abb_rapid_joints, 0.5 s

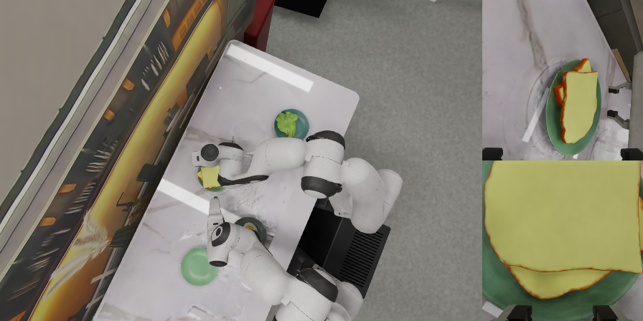R joints -7 43 16 -101 -17 146 -58, 663 -133 62, 6 3 -100, 86 51 7, 40. L joints -17 24 5 -127 -103 144 96, 552 53 110, 36 -65 -67, 32 -58 74, 78. Camera 483 -63 1361, 4 -9 -99, -92 -40 0
T_ROB_R: MoveAbsJ [-7.2,43.4,15.9,-101.1,-17.1,145.8,-57.7], vmax, fine, tool0;
T_ROB_R: g_MoveTo 39.9;
T_ROB_L: MoveAbsJ [-16.9,24.4,4.9,-127.2,-102.8,143.8,95.7], vmax, fine, tool0;
T_ROB_L: g_MoveTo 77.9;

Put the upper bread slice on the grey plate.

T_ROB_R: MoveAbsJ [-4.3,44.6,13.7,-103.2,-18.6,151.6,-53.3], vmax, fine, tool0;
T_ROB_R: g_MoveTo 40.1;
T_ROB_L: MoveAbsJ [-17.6,30.4,4.0,-122.1,-104.8,145.2,96.7], vmax, fine, tool0;
